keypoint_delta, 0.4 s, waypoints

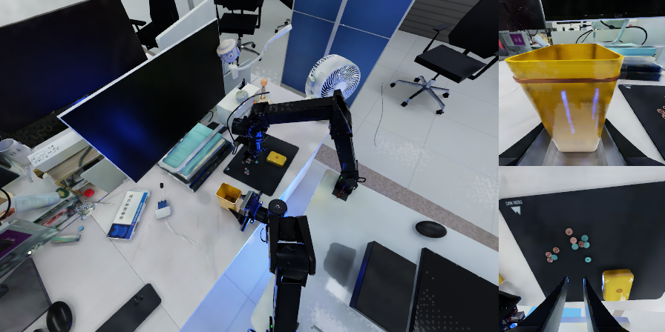R 26 674 452, 0 100 -2, 59 2 81, 23. L -59 697 255, -89 15 44, 44 0 90, 58. Camera 735, 0 85 52, 100 0 0

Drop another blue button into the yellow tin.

R502510510502502500507500507 L500504499486504467520503540
